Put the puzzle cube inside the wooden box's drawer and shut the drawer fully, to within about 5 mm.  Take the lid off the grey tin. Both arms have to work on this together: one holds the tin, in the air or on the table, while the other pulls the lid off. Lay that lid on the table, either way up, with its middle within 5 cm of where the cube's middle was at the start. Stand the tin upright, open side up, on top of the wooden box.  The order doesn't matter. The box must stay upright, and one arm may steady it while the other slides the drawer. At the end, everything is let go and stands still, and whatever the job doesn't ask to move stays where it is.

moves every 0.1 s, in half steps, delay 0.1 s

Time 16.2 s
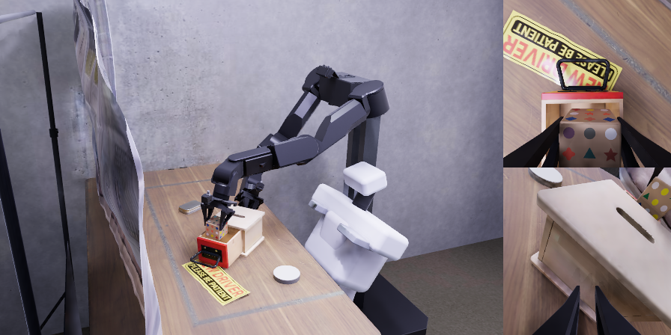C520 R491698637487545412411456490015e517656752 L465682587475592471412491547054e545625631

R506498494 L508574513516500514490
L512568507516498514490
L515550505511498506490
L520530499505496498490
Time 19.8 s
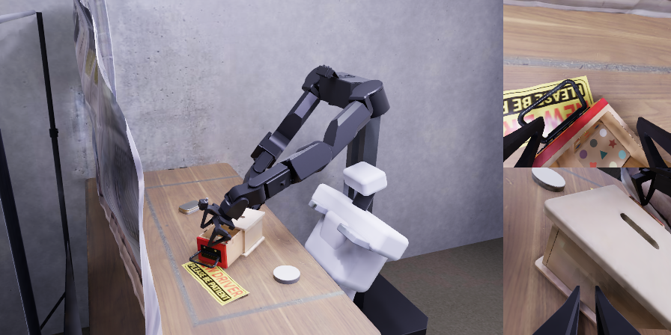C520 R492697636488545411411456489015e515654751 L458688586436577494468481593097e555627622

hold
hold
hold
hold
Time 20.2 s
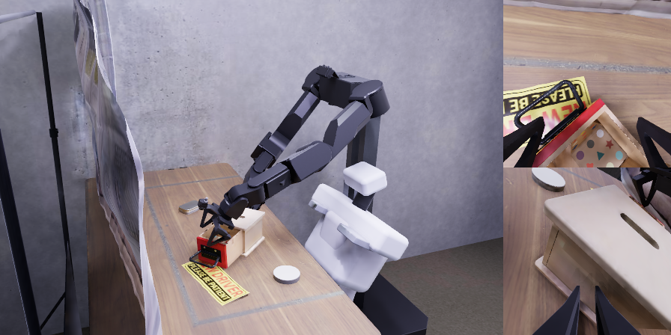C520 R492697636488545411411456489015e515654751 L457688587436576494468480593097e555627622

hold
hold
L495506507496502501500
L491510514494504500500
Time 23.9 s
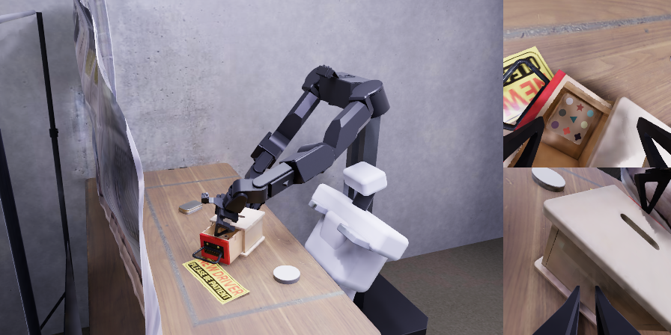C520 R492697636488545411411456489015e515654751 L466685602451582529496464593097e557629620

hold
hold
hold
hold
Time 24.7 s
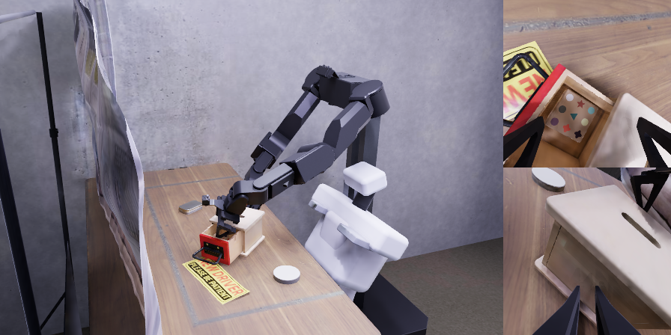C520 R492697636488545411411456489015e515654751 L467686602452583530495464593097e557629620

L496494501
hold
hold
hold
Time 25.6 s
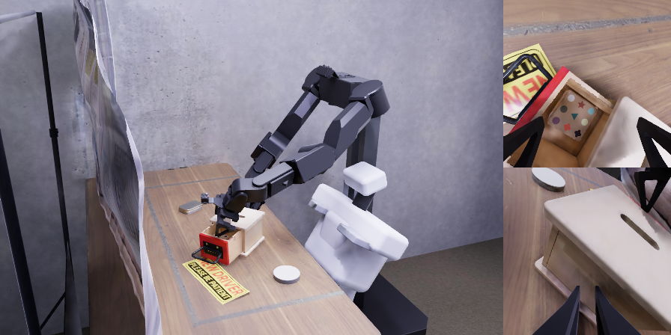C520 R492697636488545411411456489015e515654751 L466684601452583527493465593097e558630620

L466494475487476512500
L469510474484472509500
L468516482485474507500
L471530498490482505500
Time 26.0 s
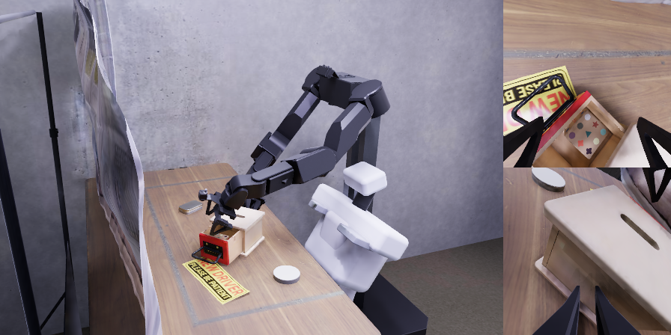C520 R492697636488545411411456489015e515654751 L460681593441580509477472593097e559632621

L478538503495486502500
L495550502499492497500
L501546503
L501528503
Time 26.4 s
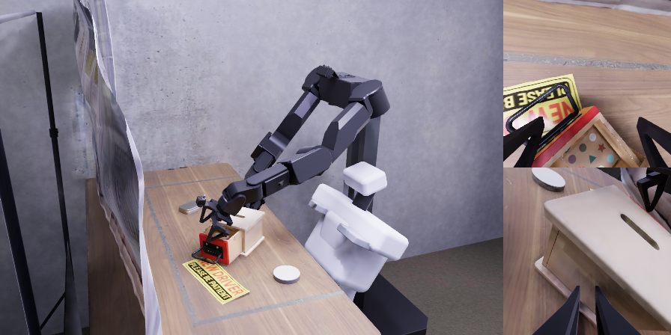C520 R492697636488545411411456489015e515654751 L456687593437578500470476592097e556632624

L502516505502500494500
L504502512506502496500
L508498520512502496500
L508494520517502500500
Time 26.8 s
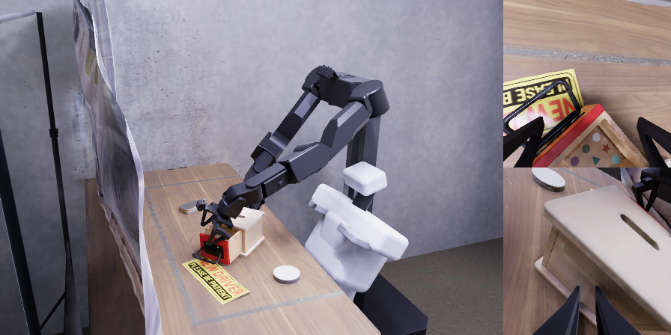C520 R492697636488545411411456489015e515654751 L457689593440580502470474592097e554629624

L514500516517502500500
L517502512518502498500
L517504511518502498500
L521508514513508498500
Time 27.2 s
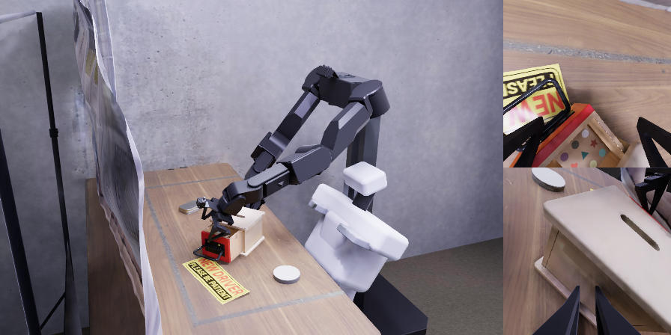C520 R492697636488545411411456489015e515654751 L458687597440579513472464589097e556632624

L524510517509514499500
L525514518505518498500
L525516518505520498500
L525516518503518497500
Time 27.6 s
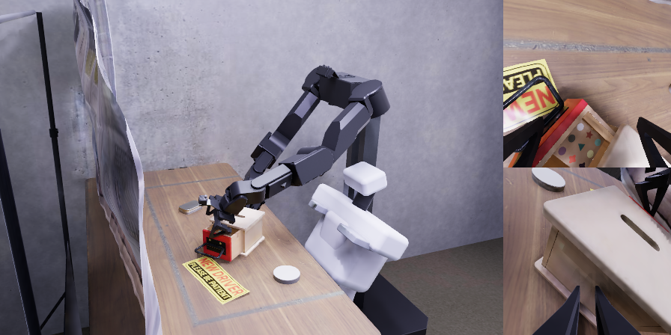C520 R492697636488545411411456489015e515654751 L460685601441577523484460590097e557632622

L529518515502518494500
L526514516501518498500
L528518512499516496500
L523520508499510496500
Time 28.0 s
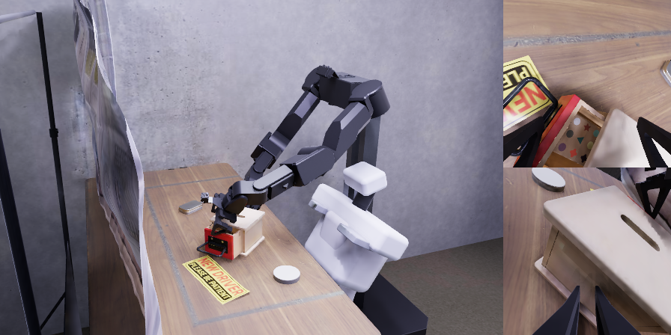C520 R492697636488545411411456489015e515654751 L463685605444577532496459591097e558632621

L516520502
L513520500
L513520498
L513520500
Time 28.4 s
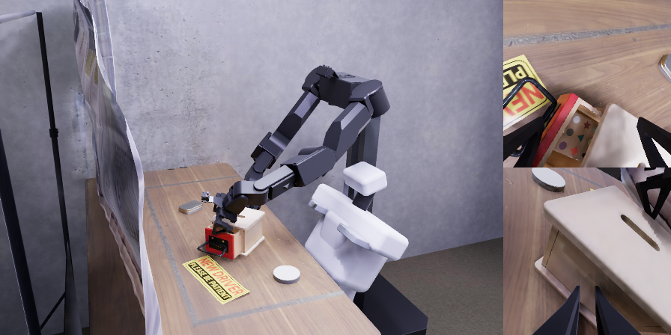C520 R492697636488545411411456489015e515654751 L464685605445577533499460592097e558632621

L513518498
L513518498
L511518500
L508514501
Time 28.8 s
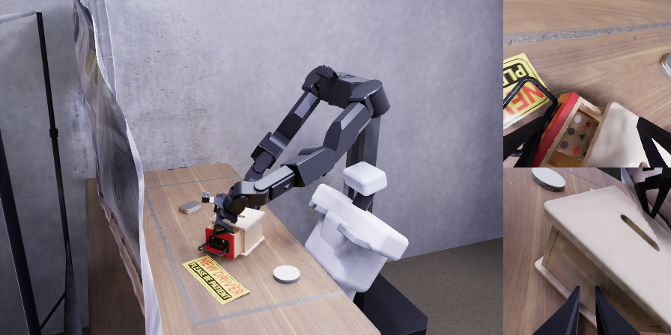C520 R492697636488545411411456489015e515654751 L464685605445577533499460592097e559632621

L506508502
L502504501
L502504501
L502504501
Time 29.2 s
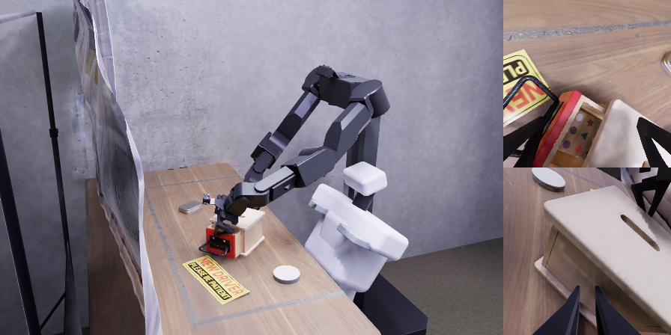C520 R492697636488545411411456489015e515654751 L465686605446577533498460592097e559632621

L501504503
L501504503
L512502507504508501500
L523500513507516505500
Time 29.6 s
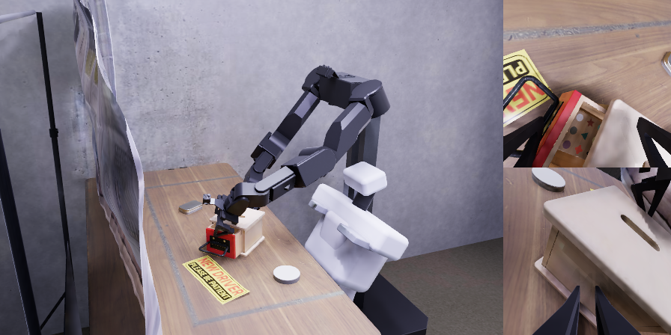C520 R492697636488545411411456489015e515654751 L465686605446577533498460592098e559632621

L533502514511518506500
L538500514511518506500
L536494513513516511500
L535490515514516514500
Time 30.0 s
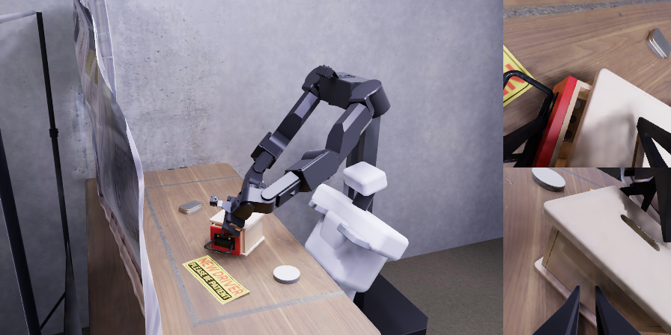C520 R492697636488545411411456489015e515654751 L473689610451573547513453587098e563635620

L532490516512516515500
L526488516507514515500
L518486521504508512500
L512488530501504509500
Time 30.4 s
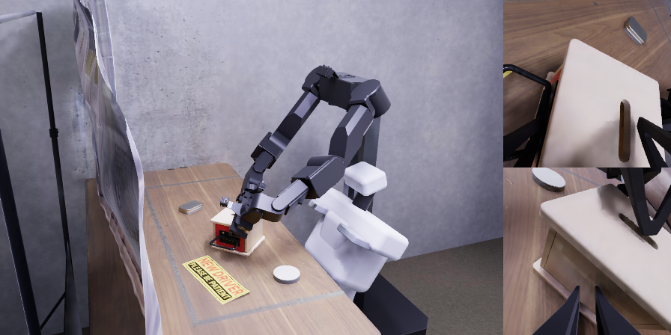C520 R492697636489545411411456489015e515654751 L481689613452566558525447581098e568641620

L501488526497504508500
L489490524498506506500
L484490522501504504500
L482490521501504504500
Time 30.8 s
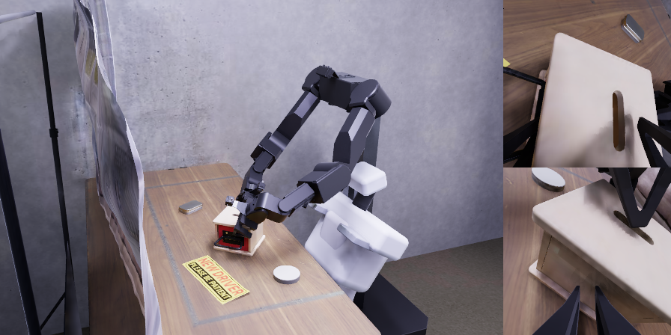C520 R492697636488545411411456489015e514654751 L484689613451565557525448581098e573647621

L482490521501504504500
L482490521501504504500
L482490521501504504500
L482488521502504505500
L487494502502504505500
L493498483
L491488471
L486466463
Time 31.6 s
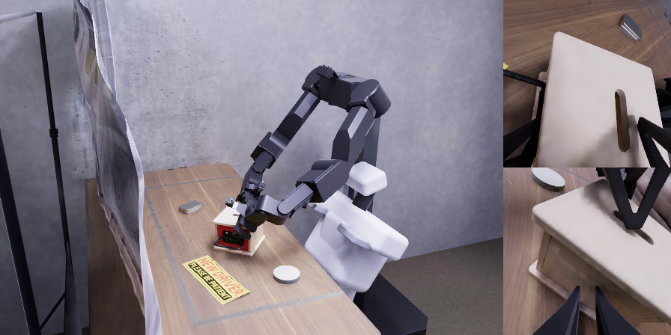C520 R492697636488545411411456489015e514654751 L484690613450564559529448580098e571644620

R506494524 L483430466
R513488547500502500500 L484396469
R493486566498510493508 L475372487489502524500
R466502577503520486508 L475364497487508531500
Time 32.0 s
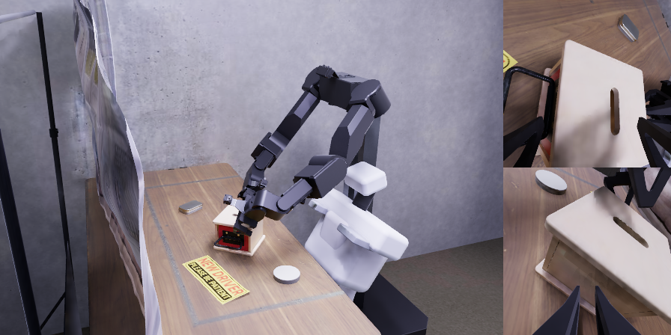C520 R493695640488545412411456490016e514656756 L485682609455566561525444579098e570640618

R429500583505530481519 L482380519476516549500e540518489
R413494588506536479515e496508564 L491406537469520561500e553520488
R398498599508542477523 L518442549462524558500
R399504604509542476516 L514444554466524560500
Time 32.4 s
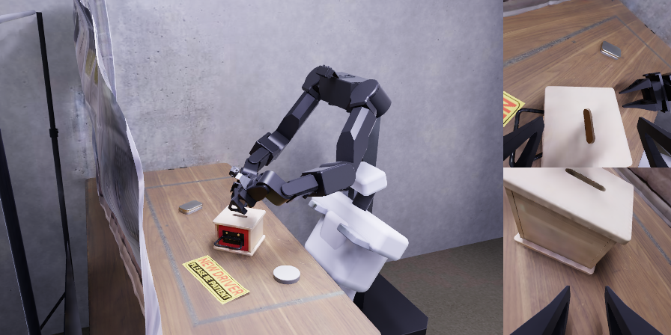C520 R480696656476553418405469509039e515659768 L484666614441557558548466581098e578646618

R402504601507542475523 L507426558469526568500e529530513
R402504601507542475516 L504414555470524570500e513530522
R399504602509542476523 L510424561470526566494
R396508605509542476516 L507424569475528568494
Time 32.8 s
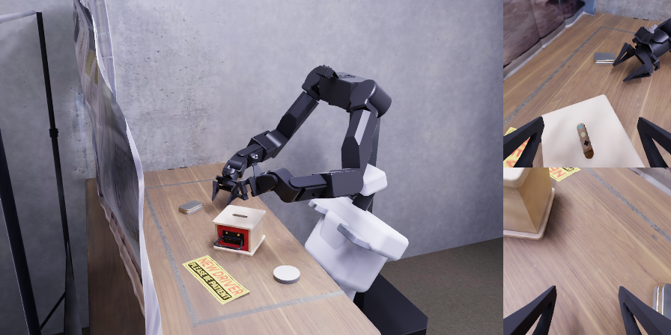C520 R462696674464563431407486535067e514659776 L488659623431545557567509574097e585653621

R395512607510542474522 L506434589481534565494
R390512609511544474515 L526440599477540562500
R407508592511536481516 L540466619472548554500e569464438
R429510572508526484509 L550490637469558544500e557448431
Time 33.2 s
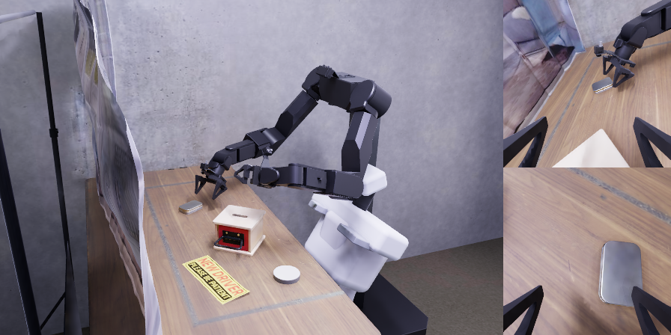C520 R444697692459573446419498558093e511656779 L490652640430522569570544557090e588658625

R462512541503514491505 L544510614473548526495
R480512527503508497500 L529498589486536521495
R491510518 L513488552491520514500
R494510517 L505482521495508507500
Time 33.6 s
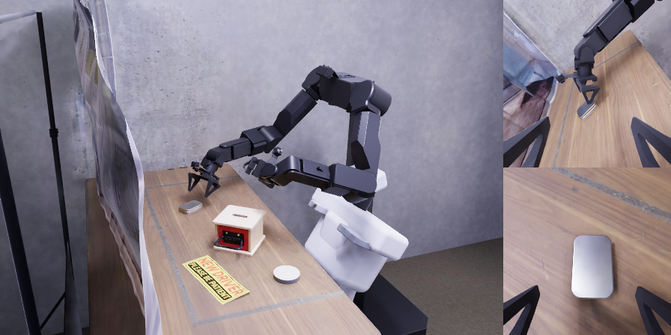C520 R438697697459576450423500564099e509654779 L497656659448522583573562530085e595653617

R495510515 L499478502497502508500
R495508515 L497476501497502508500
R495508515 L499478502498502506500
R496506511 L500478500498502506500
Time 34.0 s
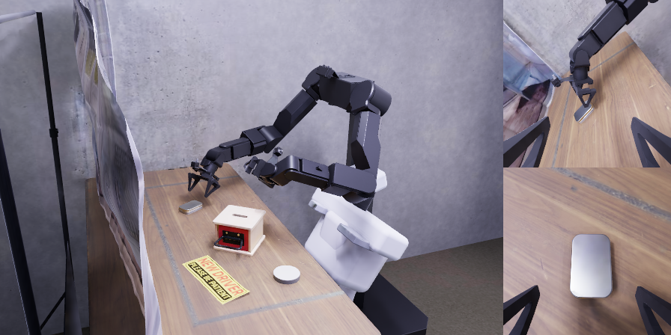C520 R438697697458576451424500565099e509654780 L498657661449522583573562528085e595653617

R498504506 L496478499498502506500
L497484497
L494488498
L496492499
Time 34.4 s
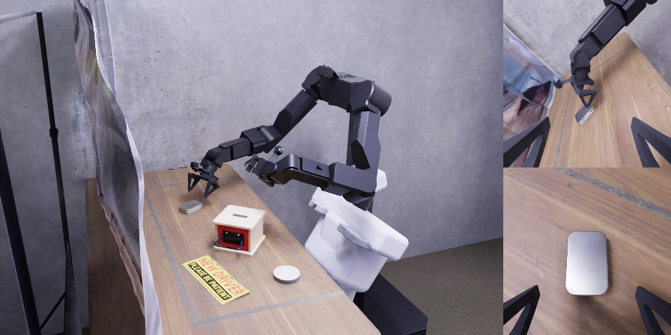C520 R437698699458577451424500565099e509654780 L498655661450522584572564527085e595652617

L498496499
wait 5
R494512494
R488524485
R486536480
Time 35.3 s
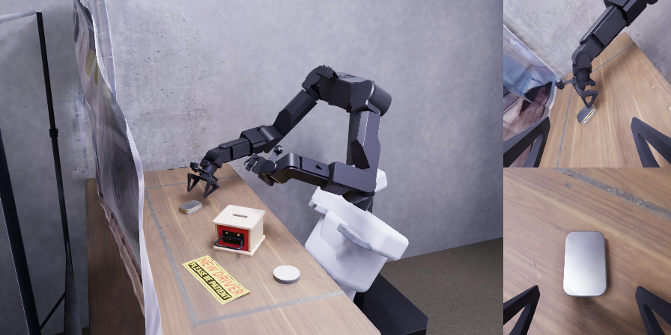C520 R436699699458576451425500566099e509654780 L498654661450522584572564527085e594652617

R491532467
R495532460
R493536466
R491536473
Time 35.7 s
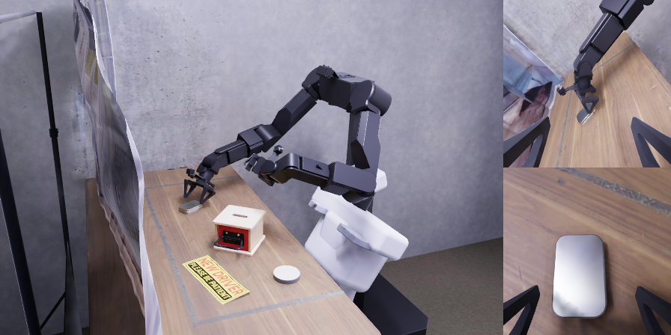C520 R432706696457576451425501566099e506650773 L498654661450522584572564527085e594652617

R490534475
R497520480
R505510487
R506502489
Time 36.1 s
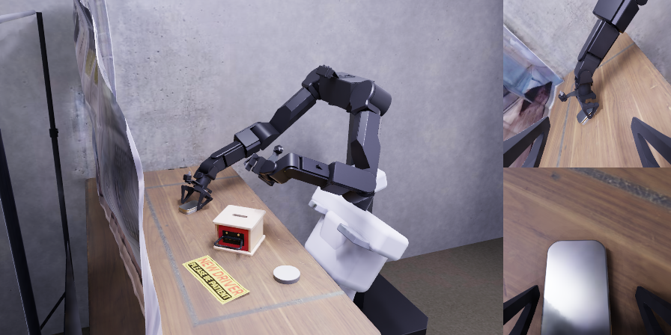C520 R430711694458577452426501567099e504646766 L498654661450522584572564527085e594652617

R506502489
R506500489
R507498488
R505496487
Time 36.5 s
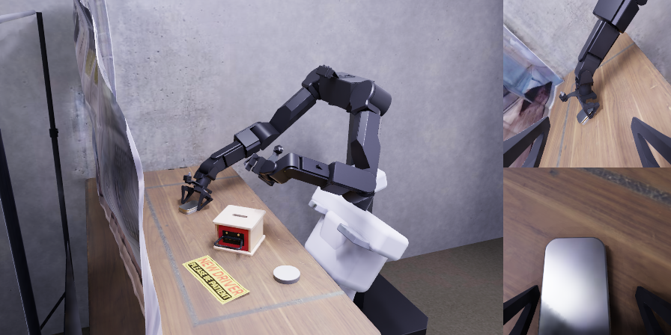C520 R430711694458577453426500567099e504646766 L498654661450522584572564527085e594652617

R505496487
R503496491
R499496497
R498496499
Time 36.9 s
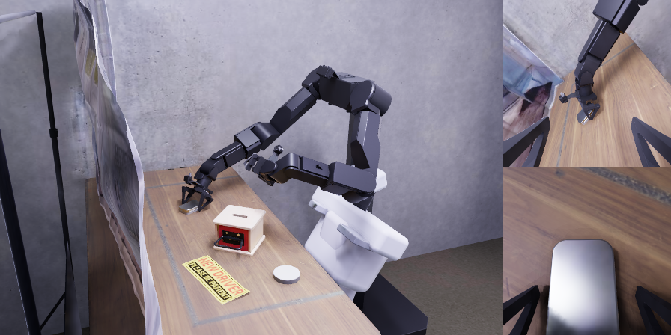C520 R431711693458577452425500566099e504646765 L498654661450522584572564527085e594652617

hold
hold
R497498501500500500460
R500498500500500500460
R499498502500500500464
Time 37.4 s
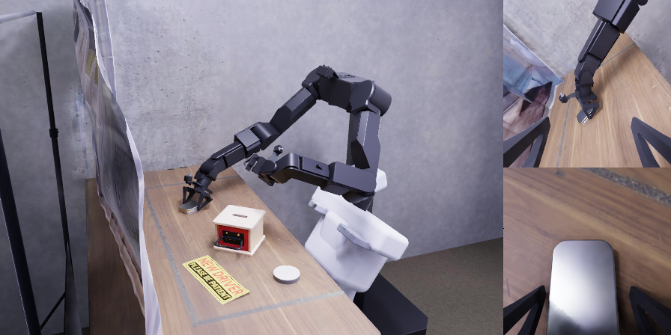C520 R431711692458577452425500566076e504646765 L498654661450522584572564527085e594652617

R500500500500500500484
R499500502500500500488
R499500502500500500488
R499500502500500500488
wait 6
R501474498
R501448498
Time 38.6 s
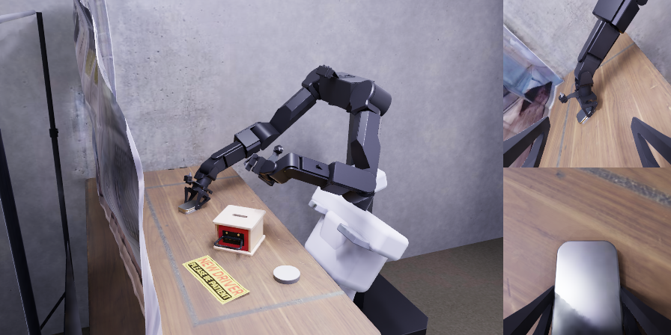C520 R431711692459578453425500566063e504646766 L498654661450522584572564527085e594652617

R509420493490488511490
R522418497486480516490
R547434500483468524490
R560438492478458530490
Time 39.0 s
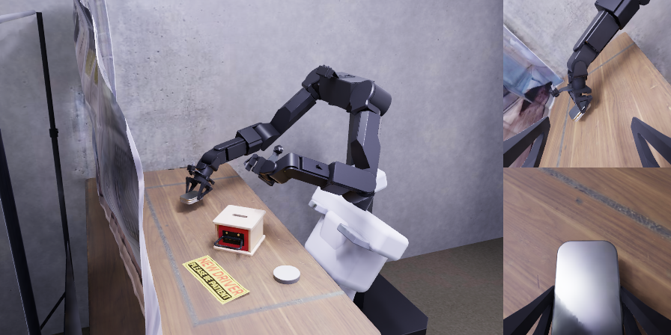C520 R434697690459572445418497557063e505649774 L498654661450522584572564527085e594652617

R567444490480454533490
R568448495483454534490
R568446495484454532490
R568448495482454532490
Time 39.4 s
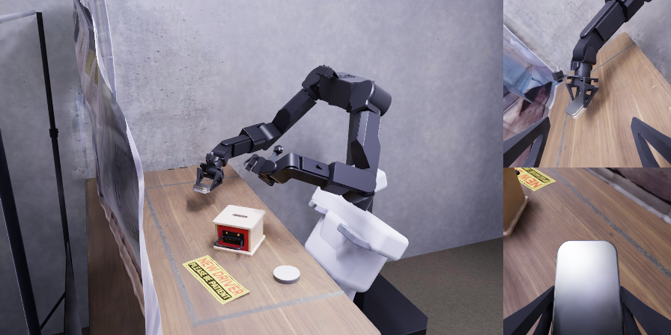C520 R447686688467554423406483529063e507651787 L498654661450522584572564527085e594652617

R566450494482454532490
R567454497484454532490
R565452496484456532490
R565446496482456532490
